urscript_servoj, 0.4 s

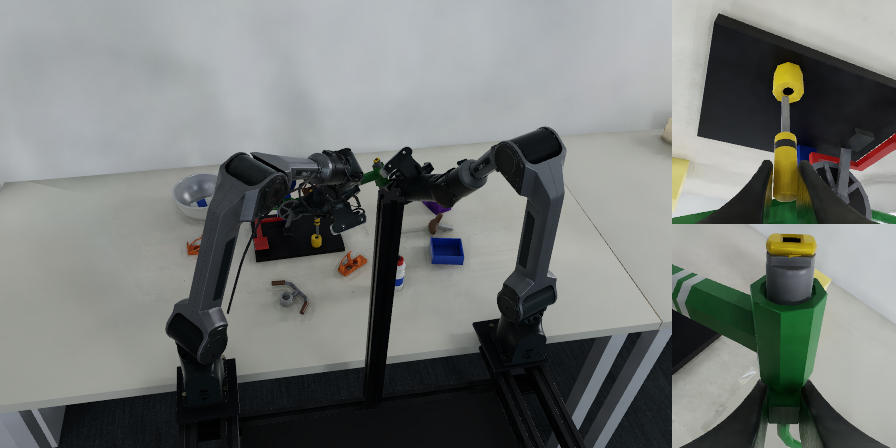R joints 20 98 -39 -15 -23 -5, 399 -131 129, 76 36 -53, 55 -80 25, 16. L joints -51 115 -82 35 55 90, 352 40 110, 47 19 -86, -37 93 0, 12. Camera -688 184 1000, 74 -13 -66, -16 -99 2
servoj([0.3480, 1.7092, -0.6803, -0.2628, -0.3950, -0.0949]) # right
rq_move(215) # right
servoj([-0.8953, 2.0120, -1.4305, 0.6152, 0.9671, 1.5658]) # left
rq_move(223) # left

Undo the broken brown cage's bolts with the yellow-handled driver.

rq_move(255) # right
servoj([-0.8898, 2.0362, -1.4333, 0.6177, 0.9629, 1.5612]) # left
rq_move(255) # left
